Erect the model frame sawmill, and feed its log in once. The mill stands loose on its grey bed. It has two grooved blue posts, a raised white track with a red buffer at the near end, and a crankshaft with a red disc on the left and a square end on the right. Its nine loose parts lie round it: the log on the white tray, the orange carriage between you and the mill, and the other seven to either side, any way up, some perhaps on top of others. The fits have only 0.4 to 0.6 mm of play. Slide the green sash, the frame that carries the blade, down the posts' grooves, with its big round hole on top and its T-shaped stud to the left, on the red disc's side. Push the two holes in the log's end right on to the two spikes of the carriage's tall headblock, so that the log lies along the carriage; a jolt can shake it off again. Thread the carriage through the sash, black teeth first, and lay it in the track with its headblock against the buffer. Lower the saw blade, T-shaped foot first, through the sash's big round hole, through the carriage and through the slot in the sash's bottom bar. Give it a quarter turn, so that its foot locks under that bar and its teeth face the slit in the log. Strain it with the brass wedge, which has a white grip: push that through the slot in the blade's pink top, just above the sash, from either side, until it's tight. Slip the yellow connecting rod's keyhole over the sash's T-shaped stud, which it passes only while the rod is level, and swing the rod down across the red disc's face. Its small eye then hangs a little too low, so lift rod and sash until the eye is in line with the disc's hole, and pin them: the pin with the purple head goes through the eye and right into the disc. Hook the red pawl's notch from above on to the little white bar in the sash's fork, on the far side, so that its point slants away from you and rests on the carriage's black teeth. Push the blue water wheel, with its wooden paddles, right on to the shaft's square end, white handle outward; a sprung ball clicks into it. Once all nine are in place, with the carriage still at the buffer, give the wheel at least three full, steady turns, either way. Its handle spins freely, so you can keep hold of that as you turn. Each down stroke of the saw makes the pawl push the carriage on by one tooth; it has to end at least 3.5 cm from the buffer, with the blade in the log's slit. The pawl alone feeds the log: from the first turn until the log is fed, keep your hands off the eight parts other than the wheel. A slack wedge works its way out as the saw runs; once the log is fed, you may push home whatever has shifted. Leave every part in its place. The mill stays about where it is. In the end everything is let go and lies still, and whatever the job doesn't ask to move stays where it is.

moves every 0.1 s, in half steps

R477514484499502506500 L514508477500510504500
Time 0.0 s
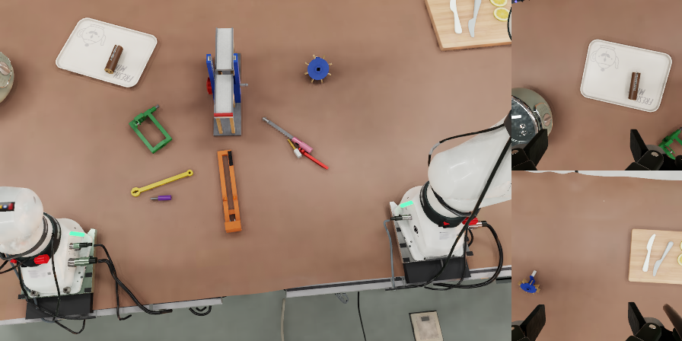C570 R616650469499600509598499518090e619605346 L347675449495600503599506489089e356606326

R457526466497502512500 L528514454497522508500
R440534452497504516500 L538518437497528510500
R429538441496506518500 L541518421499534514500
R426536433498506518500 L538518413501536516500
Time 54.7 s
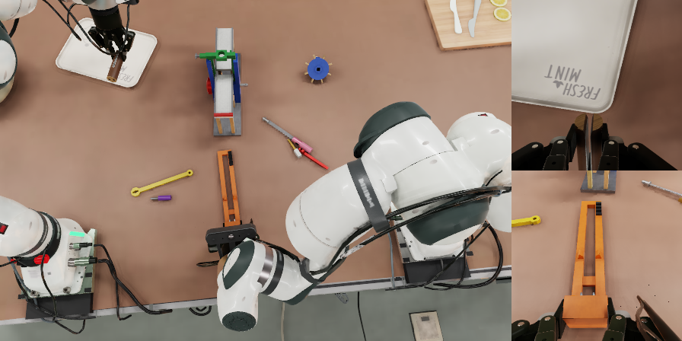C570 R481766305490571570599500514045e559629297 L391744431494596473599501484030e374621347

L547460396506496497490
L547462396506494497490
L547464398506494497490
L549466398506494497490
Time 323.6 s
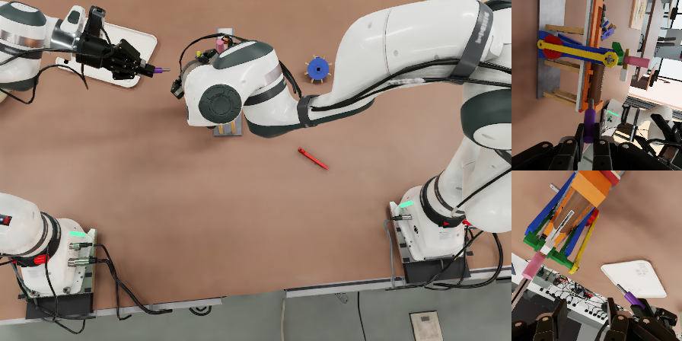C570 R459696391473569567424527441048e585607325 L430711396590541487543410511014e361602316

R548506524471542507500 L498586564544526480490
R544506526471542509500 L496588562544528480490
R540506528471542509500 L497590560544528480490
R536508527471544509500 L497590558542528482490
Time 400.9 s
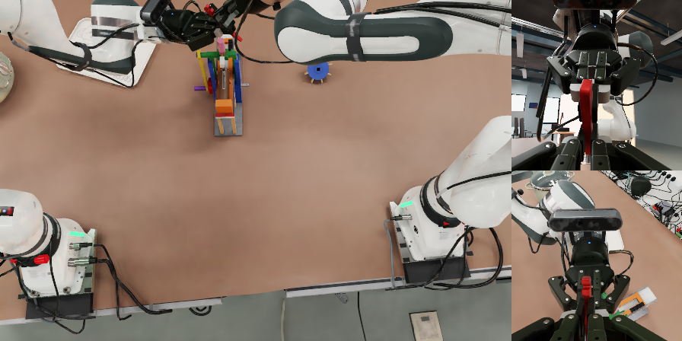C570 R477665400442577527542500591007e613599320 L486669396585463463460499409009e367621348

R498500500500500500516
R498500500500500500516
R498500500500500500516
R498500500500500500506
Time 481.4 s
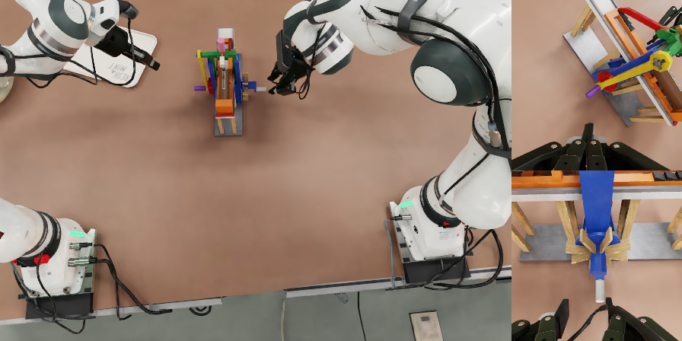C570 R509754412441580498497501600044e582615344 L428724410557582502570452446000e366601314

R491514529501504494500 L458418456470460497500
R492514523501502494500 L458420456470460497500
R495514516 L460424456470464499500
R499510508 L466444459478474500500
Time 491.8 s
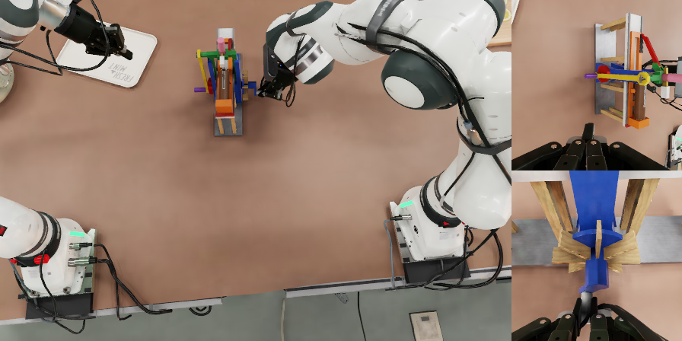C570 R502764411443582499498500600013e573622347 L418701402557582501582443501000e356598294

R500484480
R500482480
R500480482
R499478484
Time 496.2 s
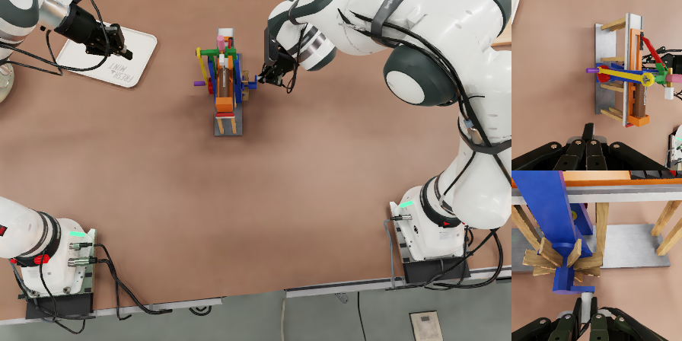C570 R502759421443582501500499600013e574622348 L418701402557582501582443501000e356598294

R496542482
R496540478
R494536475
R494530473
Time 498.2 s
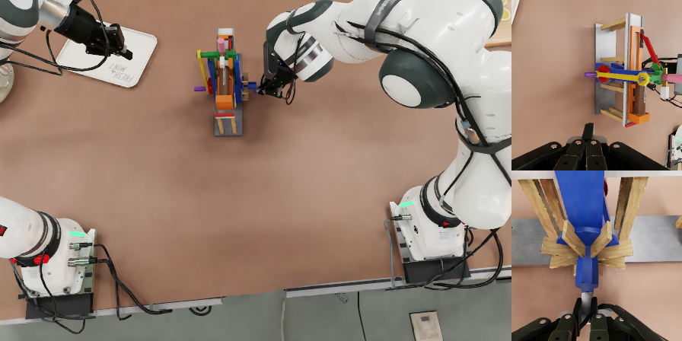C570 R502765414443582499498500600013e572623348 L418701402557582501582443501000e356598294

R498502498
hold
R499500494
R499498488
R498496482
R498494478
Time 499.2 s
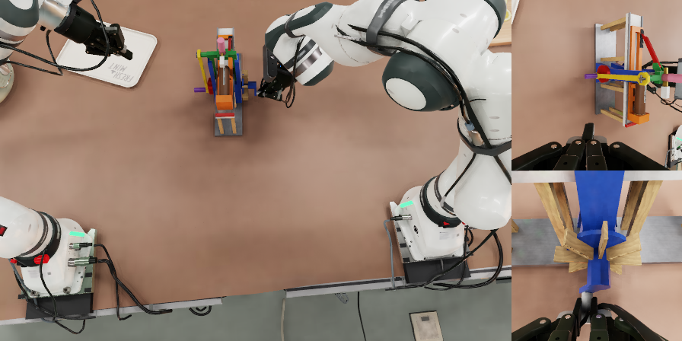C570 R502764411444583500498499600013e573622346 L418701402557582501582443501000e356598294

R498478478
R500474480
R499472484
R499470486
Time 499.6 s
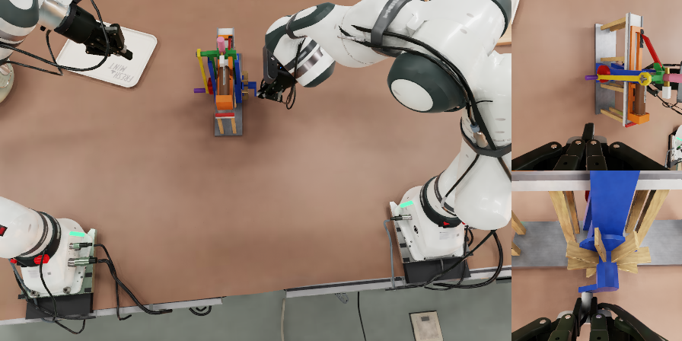C570 R502762409444583500498499600013e574620344 L418701402557582501582443501000e356598294

R499468490
R499468492
R498466496
R498464498
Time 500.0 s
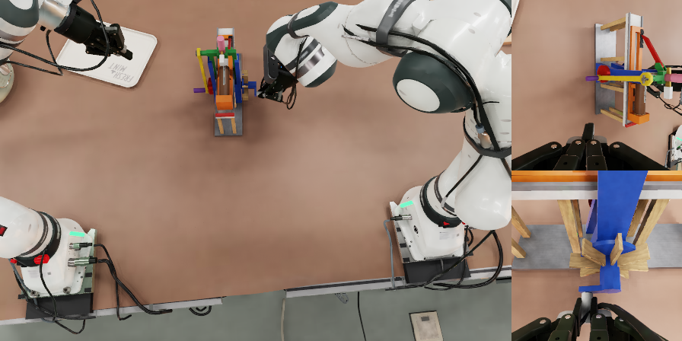C570 R502760408443582500498498600013e575618343 L418701402557582501582443501000e356598294

R500462502
R499462506
R499462510
R499462514
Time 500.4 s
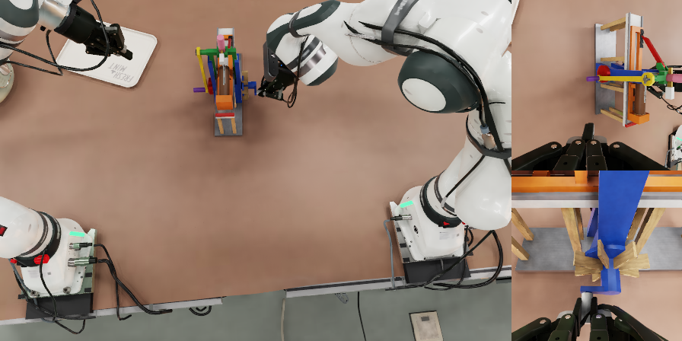C570 R502757408443582500497499600013e577617342 L418701402557582501582443501000e356598294

R498462518
R498462522
R498464526
R497466530496504502490
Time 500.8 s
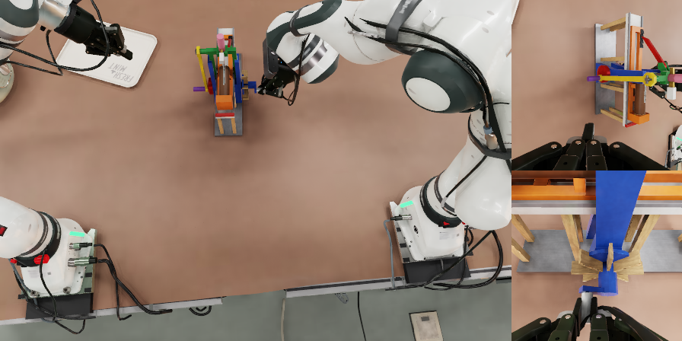C570 R502756409444583499497499600013e578616342 L418701402557582501582443501000e356598294

R497468534496504502490
R497470538
R498474540
R498478544
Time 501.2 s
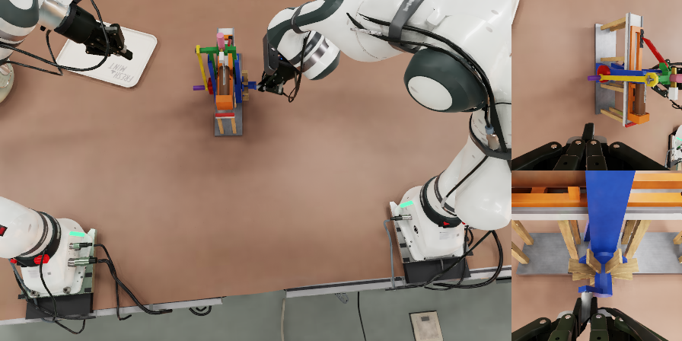C570 R502753410443582499497499600013e579616342 L418701402557582501582443501000e356598294

R498482546
R498486548
R498490550
R497496552
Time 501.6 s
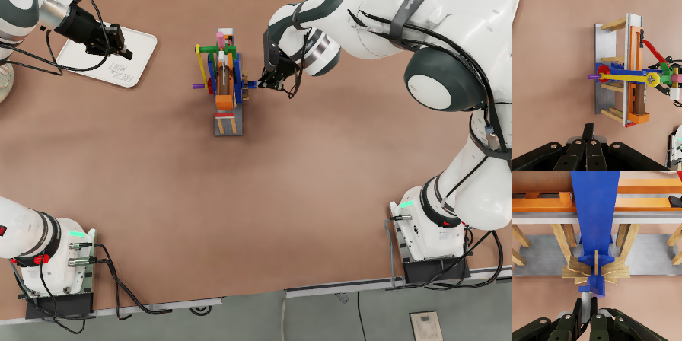C570 R502752413443582499497499600013e579616342 L418701402557582501582443501000e356598294

R498502550
R498508550
R498512550
R498518550
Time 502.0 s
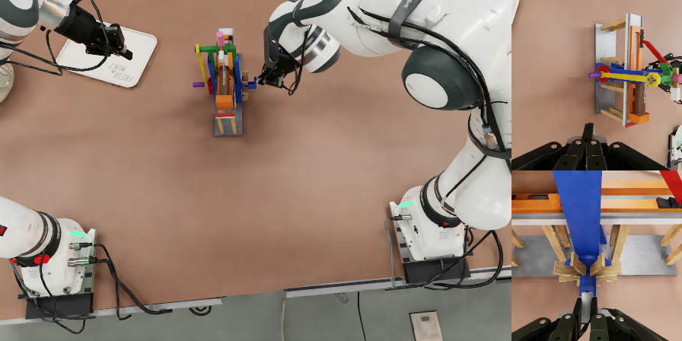C570 R502752415443582500498498600013e579616343 L418701402557582501582443501000e356598294

R496522546
R496526542
R497530538
R497534532
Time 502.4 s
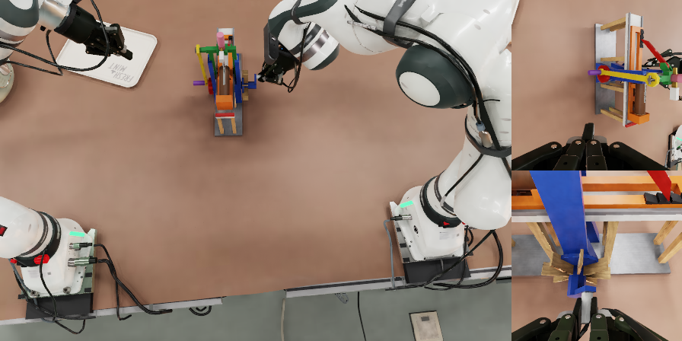C570 R502753419443582501499498600013e577618345 L418701402557582501582443501000e356598294

R496536528
R496538522
R496538518
R497538512
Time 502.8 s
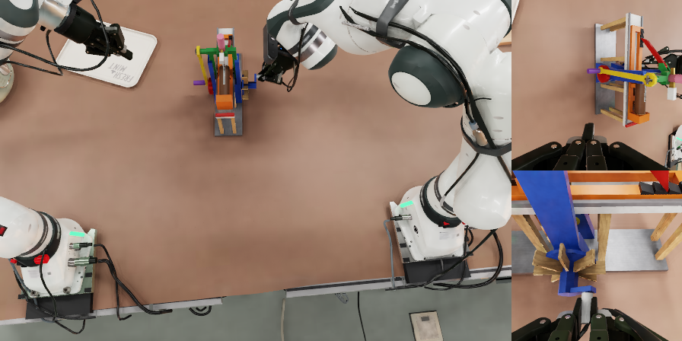C570 R502756421444583501499498600013e575620346 L418701402557582501582443501000e356598294

R497538508
R496538504
R496536500496496502490
R496534496496496504490
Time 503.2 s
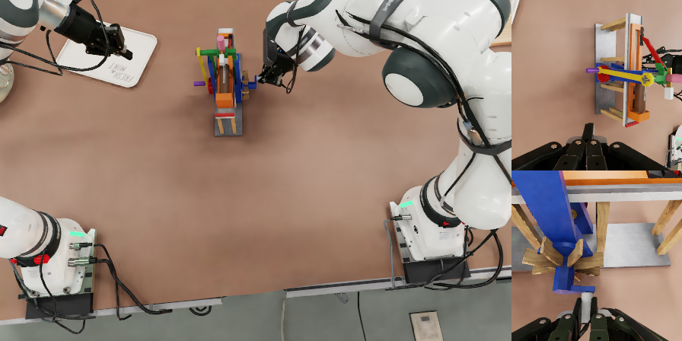C570 R502759421444583501500499600013e573622347 L418701402557582501582443501000e356598294

R495532491496496504490
R495528490496496504490
R495524488498496504490
R495520488
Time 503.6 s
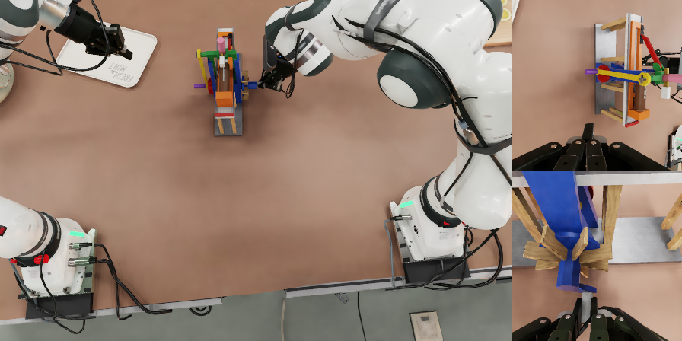C570 R502763419444583500499499600013e572623348 L418701402557582501582443501000e356598294

R495514490
R497508492
R497506494
R497504492
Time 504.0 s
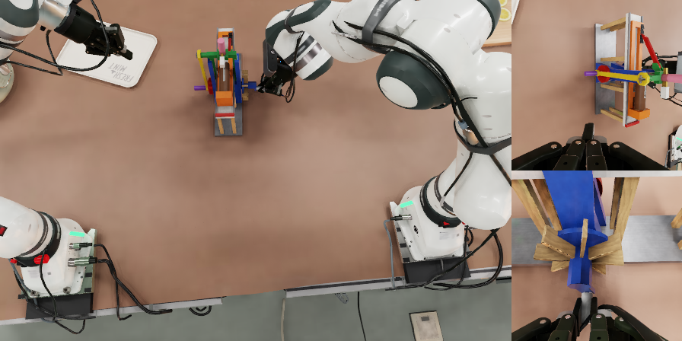C570 R502765416443582499498500600013e572624348 L418701402557582501582443501000e356598294

R498504496
R499502492
R499500488
R499500488
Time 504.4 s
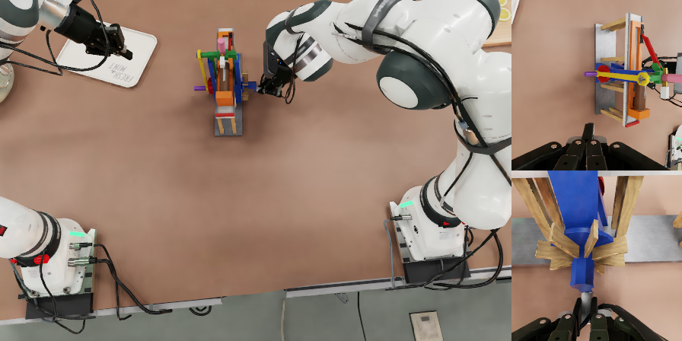C570 R502765415443582500499499600013e572624347 L418701402557582501582443501000e356598294

R499498484
R500496480
R499496484
R499496486
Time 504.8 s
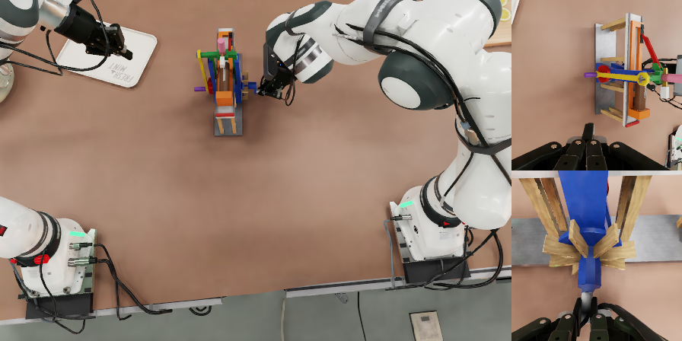C570 R502765413443582500499500600013e572623347 L418701402557582501582443501000e356598294

R499498490
R499498494
R499498494
R499498494
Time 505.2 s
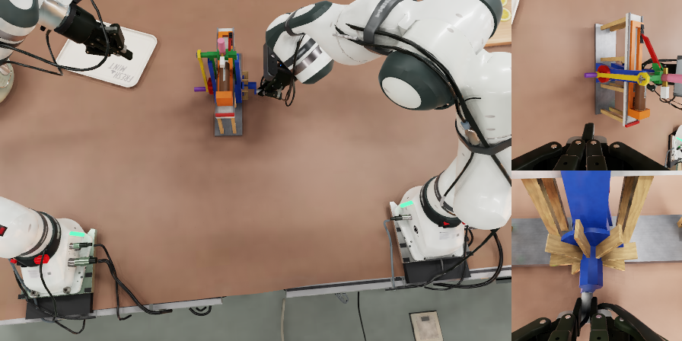C570 R502765413443582500499500600013e572623347 L418701402557582501582443501000e356598294

R499498494
R499498494
R500498496
hold
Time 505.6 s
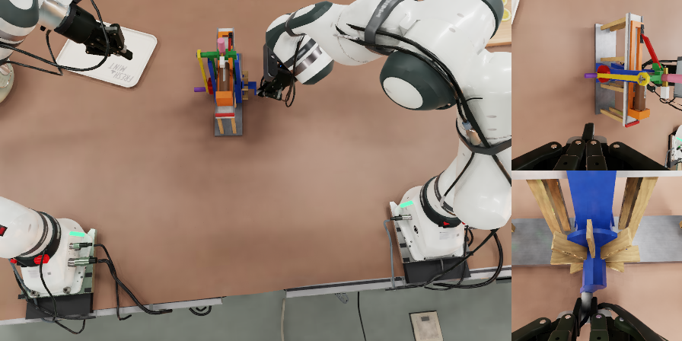C570 R502765412443582500499500600013e572623347 L418701402557582501582443501000e356598294

hold
hold
hold
R500496498
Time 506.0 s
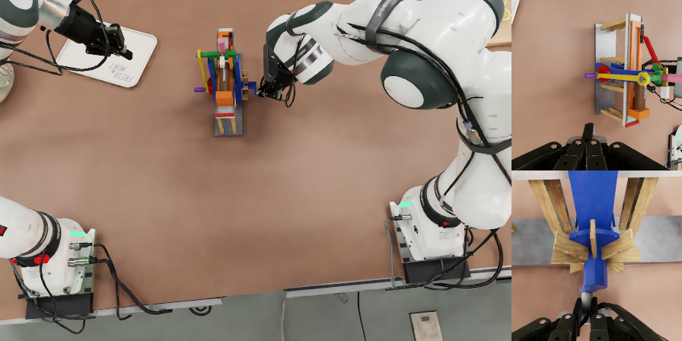C570 R502765412443582499499500600013e573622347 L418701402557582501582443501000e356598294

R501494492
R499490486
R499486484
R500482482
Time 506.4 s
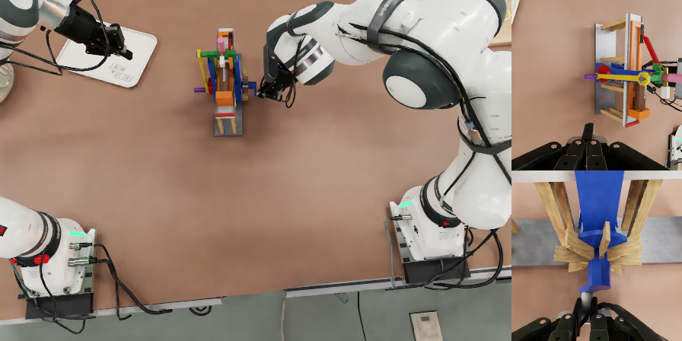C570 R502765411443582499498500600013e573622347 L418701402557582501582443501000e356598294

R500480482
R499478484
R501476486
R501474488
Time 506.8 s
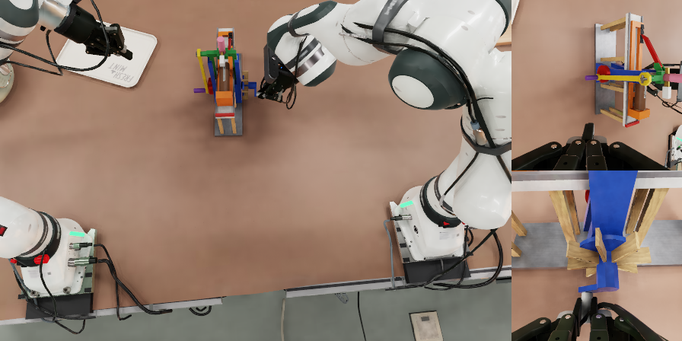C570 R502763409442582499498500600013e575620346 L418701402557582501582443501000e356598294

R501474490
R501472494
R500470496
R500470498
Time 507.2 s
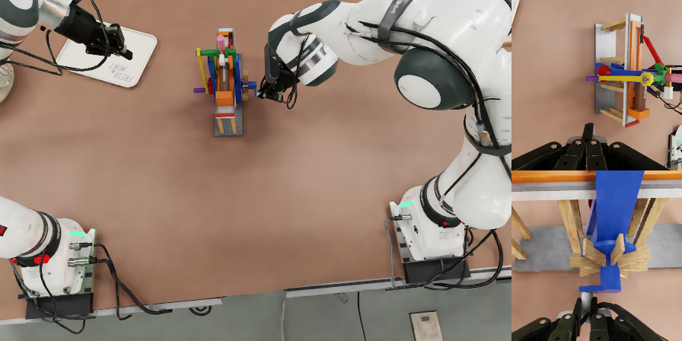C570 R502760408441581499498500600013e576618344 L418701402557582501582443501000e356598294

R500468502
R500466504
R499466506
R499466510
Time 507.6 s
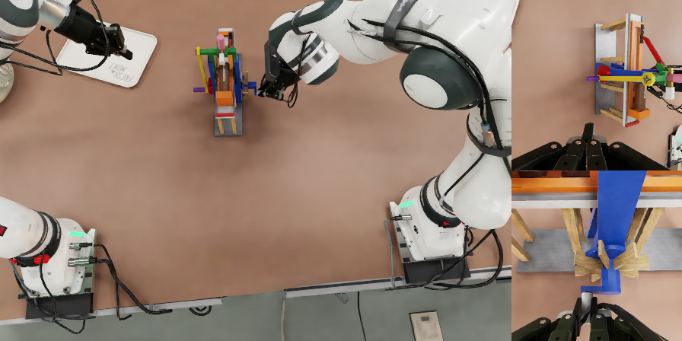C570 R502758408442581499497499600013e578617344 L418701402557582501582443501000e356598294

R499466514
R498468518
R498468520
R498470524
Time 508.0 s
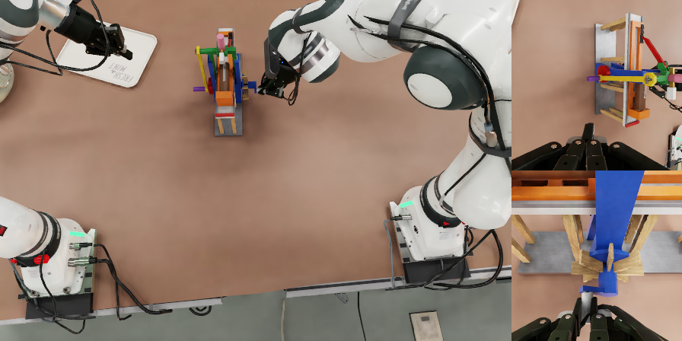C570 R502756408442582499497499600013e579616343 L418701402557582501582443501000e356598294

R498470528
R497472532
R497474536
R499478538
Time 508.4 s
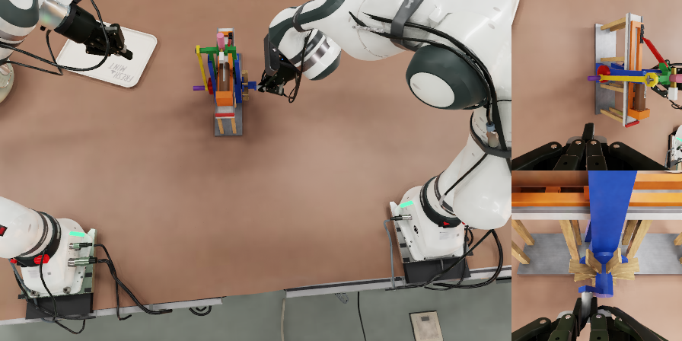C570 R502754410442582499496499600013e579616343 L418701402557582501582443501000e356598294

R498480542
R498482546
R498486550498506498490
R497490552498506498490
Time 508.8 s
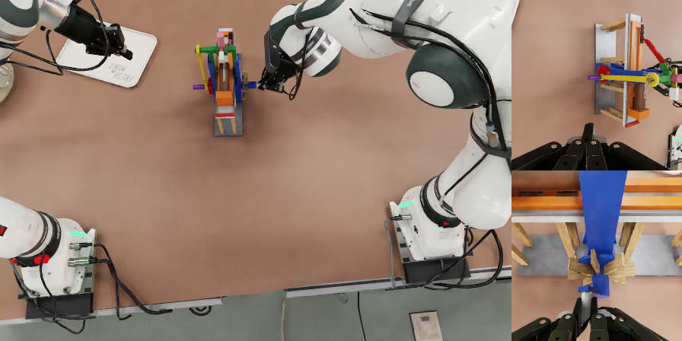C570 R502753411442581498496499600013e580616343 L418701402557582501582443501000e356598294

R497494556498506498490
R497500556498506498490
R497506556498504498490
R497512554498504496490
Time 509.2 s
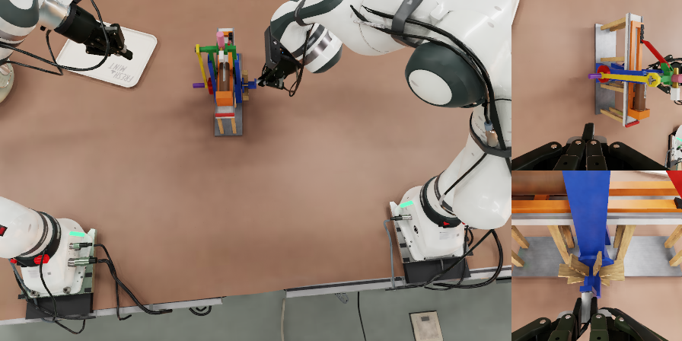C570 R502752414441581498496499600013e580616344 L418701402557582501582443501000e356598294

R497518554498504496490
R497522552498504496490
R498528548498504496490
R498532544499504494490
